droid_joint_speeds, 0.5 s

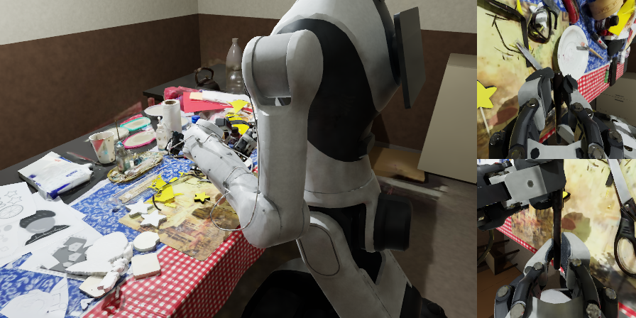R joints -82 -54 44 -128 -25 41 41, 266 12 102, 34 62 -71, 15 -78 -61, 9. L joints 93 -73 -67 -118 34 21 -53, 341 25 113, 43 -65 -62, -7 -71 70, 10. Camera -258 823 659, 46 -75 -48, -85 -52 0

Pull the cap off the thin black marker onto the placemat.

[-0.05, 0.02, -0.01, -0.02, -0.01, -0.01, -0.03, 1.00, -0.11, -0.02, -0.01, 0.08, -0.02, 0.01, -0.04, 1.00]
